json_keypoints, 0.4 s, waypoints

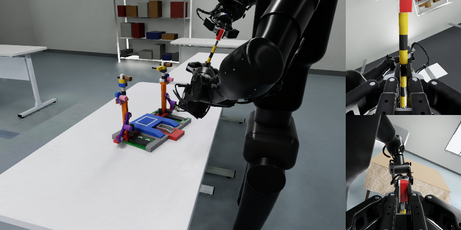R 205 34 387, -19 97 -15, 91 23 35, 16. L 244 41 277, 18 -97 14, 91 22 34, 11. Camera 28 912 470, 34 -85 -40, -93 -37 0
{"right": {"points": [227.6, -82.9, 405.4, 189.2, 29.6, 381.0, 221.6, 37.7, 393.6]}, "left": {"points": [222.6, 157.9, 260.1, 258.3, 44.5, 282.5, 230.4, 37.8, 272.0]}}

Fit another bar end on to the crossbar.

{"right": {"points": [228.7, -83.3, 401.7, 197.5, 30.9, 379.9, 215.7, 35.5, 386.9]}, "left": {"points": [222.8, 157.8, 260.2, 253.8, 43.3, 281.0, 235.5, 38.8, 274.1]}}
